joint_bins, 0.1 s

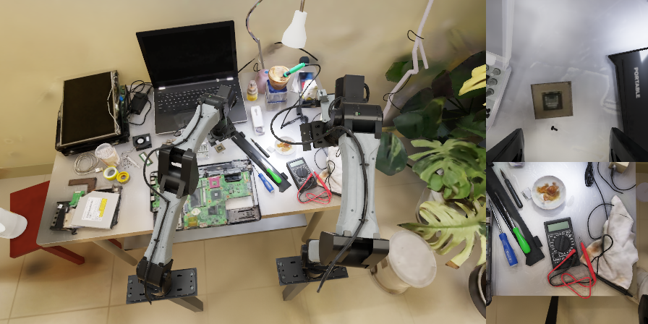R joints -12 77 99 -85 -6 -12, 273 -269 318, 46 0 -89, 3 -100 1, 98. L joints -26 147 138 -73 -5 -48, 483 13 60, 17 0 -99, 39 -92 6, 56. Camera -165 -22 972, 51 -3 -86, -11 -99 -2

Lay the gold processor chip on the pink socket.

128 128 128 128 128 128 255 128 128 129 128 128 128 144
